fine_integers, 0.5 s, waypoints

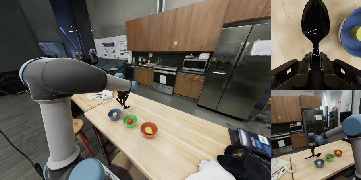R 525 228 71, 0 0 -100, -91 41 0, 18. Camera -36 -260 576, 77 46 -44, 50 -87 -5
52526,22823,7129,-17082,26348,-65,1799

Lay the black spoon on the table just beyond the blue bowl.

52371,22852,3644,-17096,26373,-51,0
